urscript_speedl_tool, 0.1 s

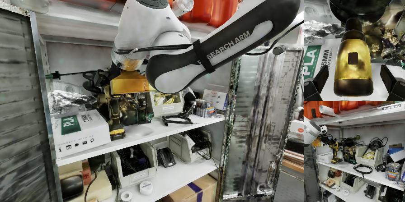R -140 78 549, -41 61 68, 86 1 51, 89. Camera 275, 0 22 98, 100 -1 0

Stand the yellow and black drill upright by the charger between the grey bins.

speedl(in_tool([0.005, 0.003, 0.009, -0.03, 0.00, 0.03]), a=5)
rq_move(115)
